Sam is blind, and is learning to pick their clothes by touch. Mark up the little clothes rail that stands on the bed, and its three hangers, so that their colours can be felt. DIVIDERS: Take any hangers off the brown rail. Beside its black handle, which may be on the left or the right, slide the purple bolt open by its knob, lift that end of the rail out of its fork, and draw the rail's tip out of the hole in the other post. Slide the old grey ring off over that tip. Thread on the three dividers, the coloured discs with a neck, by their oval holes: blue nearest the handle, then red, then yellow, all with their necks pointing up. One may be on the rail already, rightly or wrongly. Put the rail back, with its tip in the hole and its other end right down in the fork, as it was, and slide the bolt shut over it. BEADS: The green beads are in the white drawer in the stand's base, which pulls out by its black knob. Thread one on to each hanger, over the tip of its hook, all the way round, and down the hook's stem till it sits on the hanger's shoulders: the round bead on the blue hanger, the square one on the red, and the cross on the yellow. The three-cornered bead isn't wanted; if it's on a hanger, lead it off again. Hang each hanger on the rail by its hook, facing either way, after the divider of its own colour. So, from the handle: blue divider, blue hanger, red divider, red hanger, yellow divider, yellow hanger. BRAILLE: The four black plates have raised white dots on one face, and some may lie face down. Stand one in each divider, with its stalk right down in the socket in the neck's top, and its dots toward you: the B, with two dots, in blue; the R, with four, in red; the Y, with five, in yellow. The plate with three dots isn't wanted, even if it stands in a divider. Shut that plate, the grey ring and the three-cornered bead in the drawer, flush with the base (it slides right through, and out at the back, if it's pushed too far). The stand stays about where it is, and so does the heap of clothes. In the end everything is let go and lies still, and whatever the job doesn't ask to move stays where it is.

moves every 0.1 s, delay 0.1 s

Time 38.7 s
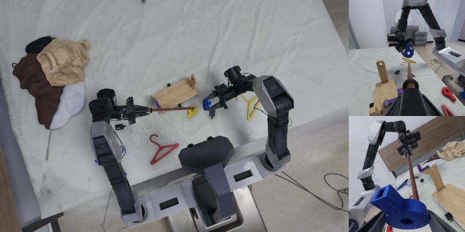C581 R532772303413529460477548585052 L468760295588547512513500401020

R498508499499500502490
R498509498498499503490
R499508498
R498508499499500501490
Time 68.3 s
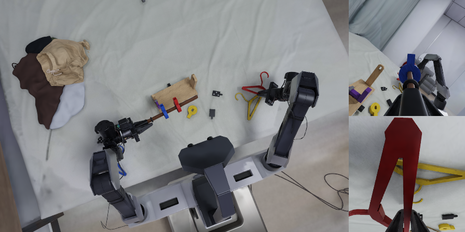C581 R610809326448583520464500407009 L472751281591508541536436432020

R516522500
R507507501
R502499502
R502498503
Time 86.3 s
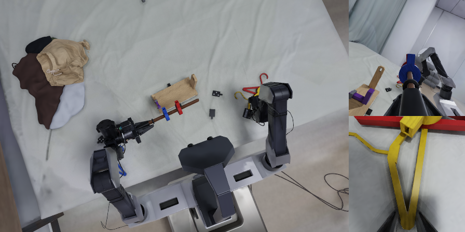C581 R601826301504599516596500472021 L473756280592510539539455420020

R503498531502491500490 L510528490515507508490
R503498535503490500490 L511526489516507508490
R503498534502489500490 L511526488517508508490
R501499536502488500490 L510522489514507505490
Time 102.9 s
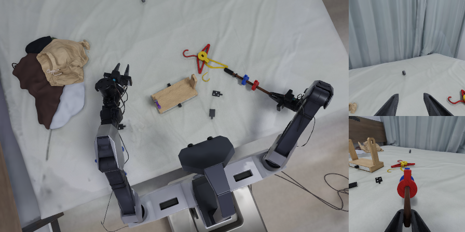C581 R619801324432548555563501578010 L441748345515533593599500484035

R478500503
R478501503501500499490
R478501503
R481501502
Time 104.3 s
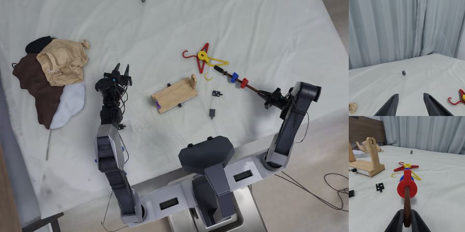C581 R605800327433548556564500577010 L441748345515533593599500484035

R491500504500498499491
R491500506
R492499509501498500490
R492499511501498500490
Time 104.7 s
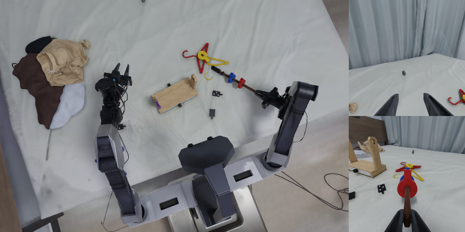C581 R601801327432549554562501578010 L441748345515533593599500484035

R492499512501497499490
R491498512501497499490
R492498511
R492498511501498500491
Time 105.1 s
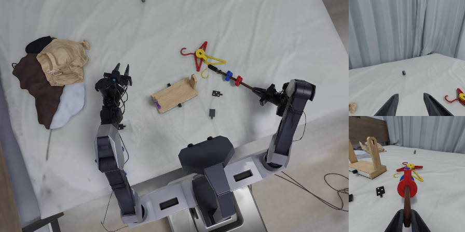C581 R598801331430549552560501580010 L441748345515533593599500484035

R495499508
R496498507501498499491
R496498507
R495498508
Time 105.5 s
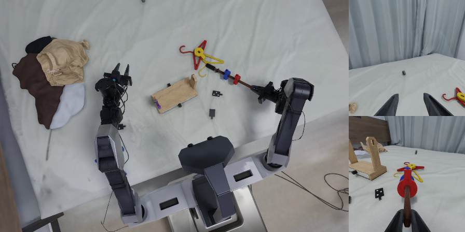C581 R596801334429549551558501581010 L441748345515533593599500484035

R496499506
R496499506501499500491
R496499507
R497499506
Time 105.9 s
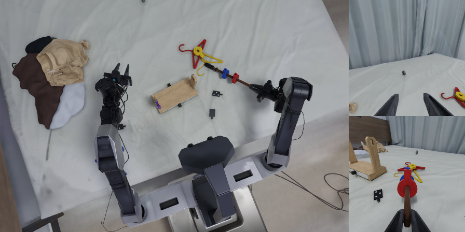C581 R594801335428549550557500582010 L441748345515533593599500484035

R499499503
R500499502
R501499502
R501499502
R501499502
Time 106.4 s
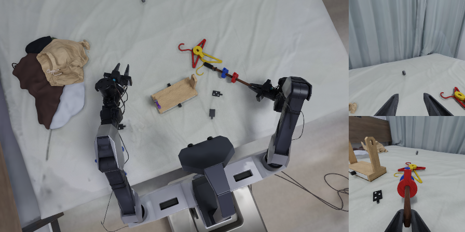C581 R594801336428549550557500582010 L441748345515533593599500484035

R500499502
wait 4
R505496499
R510493497
R517490496
R522490497
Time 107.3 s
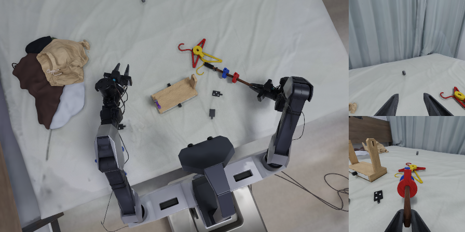C581 R596799335428549549556501583010 L441748345515533593599500484035

R524491499501502499490
R525492499501503500491
R525494498
R526497499500503500490
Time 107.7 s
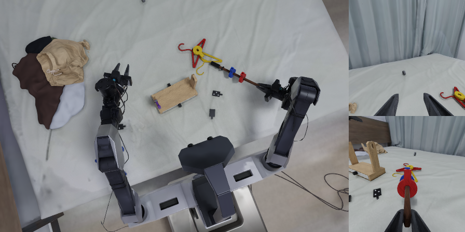C581 R604796335428548551558500582010 L441748345515533593599500484035

R526499500499503500491
R526500499499503500491
R525502499
R522504499
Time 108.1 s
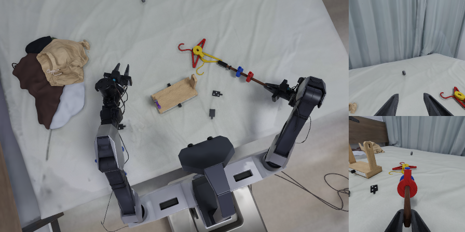C581 R613795335430549553560499580010 L441748345515533593599500484035

R516505499499502501491
R511507499
R508508499
R508509499
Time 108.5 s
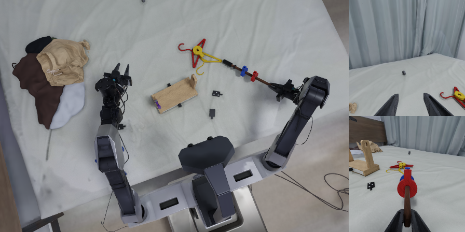C581 R618797336431549554561499579010 L441748345515533593599500484035

R507508499
R505506499
R499504499
R495504499
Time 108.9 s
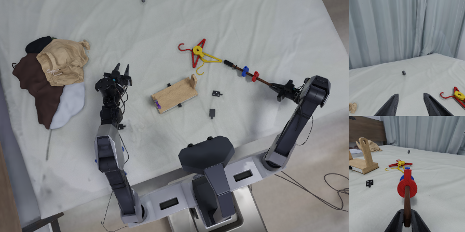C581 R621799336431549554561499579010 L441748345515533593599500484035

R496503498
R496503497
R497503498
R497503498
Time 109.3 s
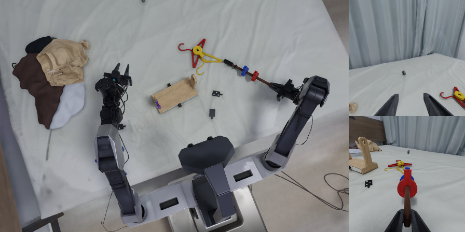C581 R620799337431548554561498579010 L441748345515533593599500484035

R498503498
R499503498
R499502498
R499502497
R499502497
R499502498
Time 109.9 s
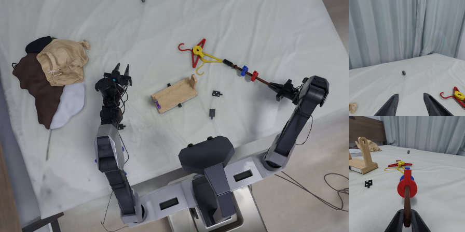C581 R619799337431549554561499579010 L441748345515533593599500484035

hold
hold
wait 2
R499500501
R498500501
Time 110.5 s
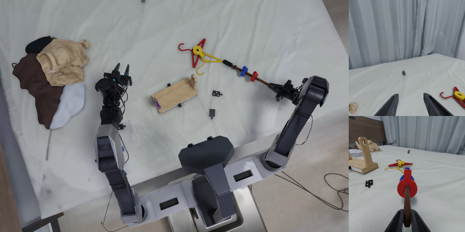C581 R619800336431548554561499579010 L441748345515533593599500484035

R496499502
R495499503
R494499503
R494499503
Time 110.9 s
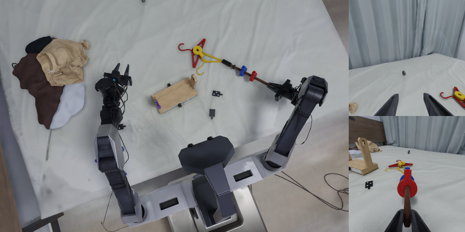C581 R618800337431548554561500579010 L441748345515533593599500484035

R493500503
R493500503500499499491
R493500503
R493499503500499499490
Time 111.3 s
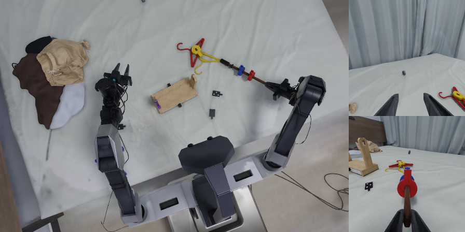C581 R615800338430548553561500579010 L441748345515533593599500484035

R493499504
R493500503
R493500503500499499491
R493500503
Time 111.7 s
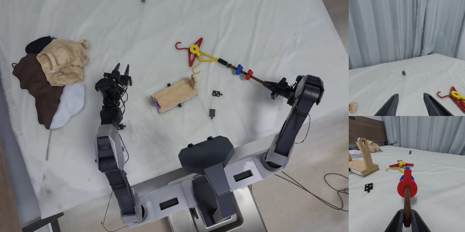C581 R612800339430548553560500580010 L441748345515533593599500484035

R493500504500499500491
R493500504
R493500504
R493500503501499499491
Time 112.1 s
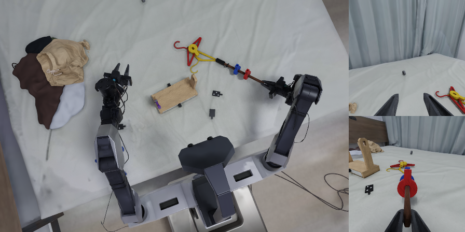C581 R610800340429548552559500581010 L441748345515533593599500484035

R493500503
R494500504
R494500504500499499491
R494500504
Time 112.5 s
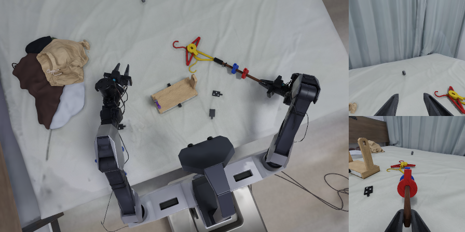C581 R607800341429548551558500581010 L441748345515533593599500484035

R494500504
R495500504
R498500503
hold
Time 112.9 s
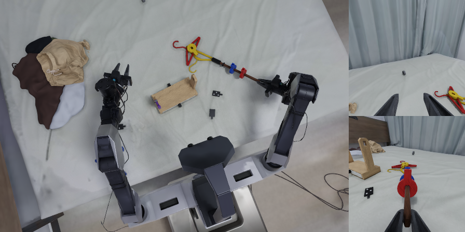C581 R605800342428548550557500582010 L441748345515533593599500484035

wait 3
R500496502500499499491
R500492503
R497488509500497499491
R495486514500495499491
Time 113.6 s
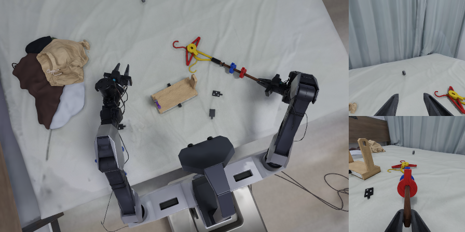C581 R605799342428550549557501582010 L441748345515533593599500484035

R493488518501494499491
R493492519501493500491
R493496519501493500491
R493498517501494500491
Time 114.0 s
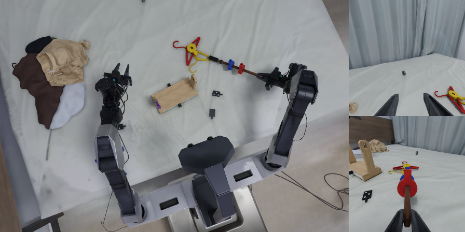C581 R602795349426551543550500587010 L441748345515533593599500484035

R495499510500496501491
R496501508500496501491
R496501509500496501491
R495501509500497501491
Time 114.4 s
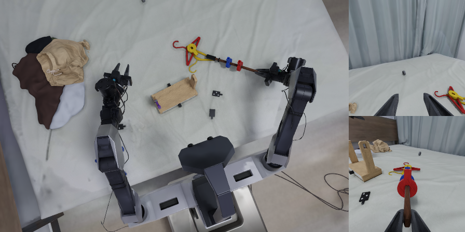C581 R601795354423551539545500589010 L441748345515533593599500484035

R496501507500497501491
R497501504
R497501505501498500491
R496501506501497500491
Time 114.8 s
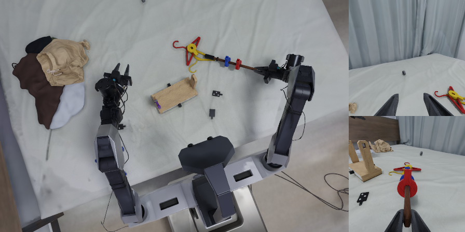C581 R600796356422551537543500590010 L441748345515533593599500484035

R496501507
R497501504
hold
hold
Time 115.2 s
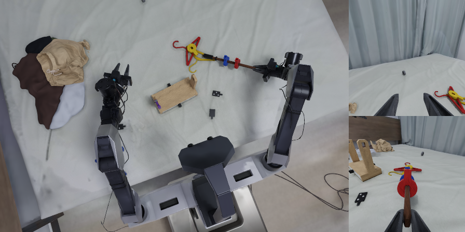C581 R598796358422551535541499591010 L441748345515533593599500484035

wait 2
R500502500
R500504500
R500507500
R500509499
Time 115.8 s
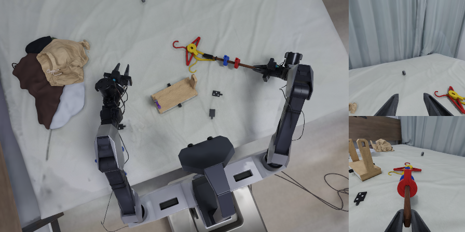C581 R599797358422551536540498591010 L441748345515533593599500484035

R500510499
R500509499
R500508499
R501507499
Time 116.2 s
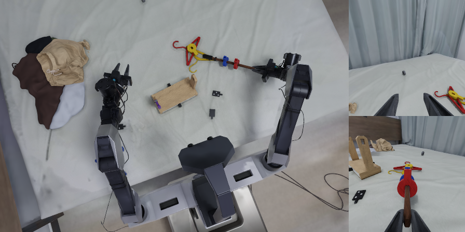C581 R598799359421550535540498592010 L441748345515533593599500484035

R503504499
R505503498
R507503496
R509503496
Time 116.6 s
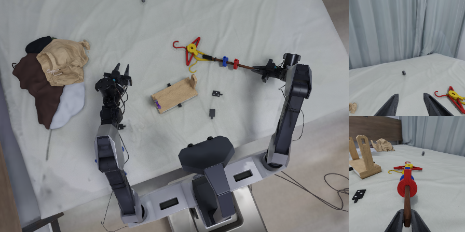C581 R599800358421550535539498592010 L441748345515533593599500484035

R510502496
R511502496
R511503496
R511503496
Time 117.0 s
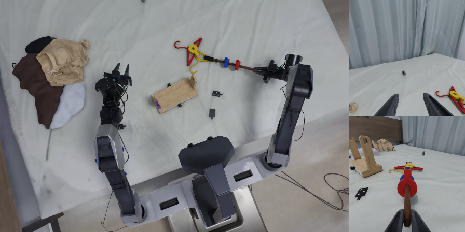C581 R601800357420550535539499592010 L441748345515533593599500484035

R511503496
R511502496
R510502496
R509502497
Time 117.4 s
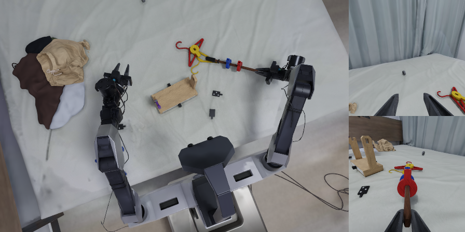C581 R603800356420549535539499592010 L441748345515533593599500484035

R506502498
R505503499
R504502499
R504502499
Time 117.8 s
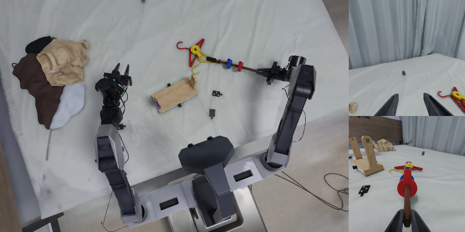C581 R604800355420549535539499592010 L441748345515533593599500484035

R504502499
R504502499
R503502499
R502502499
R502502500
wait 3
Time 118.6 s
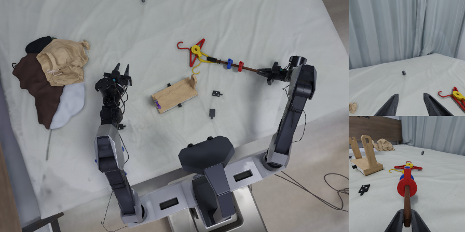C581 R605801355421550535540499592010 L441748345515533593599500484035

hold
hold
R497499501
R495499501
R493499502
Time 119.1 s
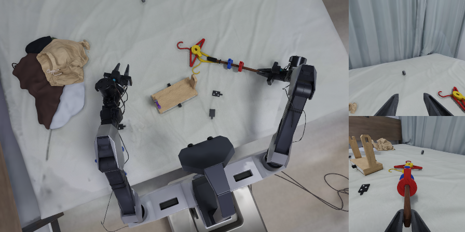C581 R605801355421550535540499592010 L441748345515533593599500484035

R492499503
R491499503
R491499503
R490498503
